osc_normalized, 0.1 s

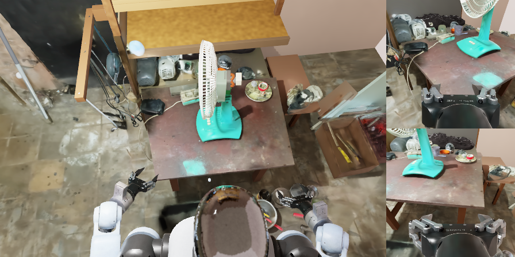R 295 -339 126, 78 19 -60, 25 -97 1, 103. L 358 271 126, 75 -37 -54, -42 -91 3, 74. Camera -49 58 1258, 49 2 -87, 2 -100 -1

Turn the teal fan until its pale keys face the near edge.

[0.000, 0.000, 0.000, 0.000, 0.000, 0.000, -1.00, 0.063, -0.057, -0.004, -0.005, -0.014, -0.052, -0.40]
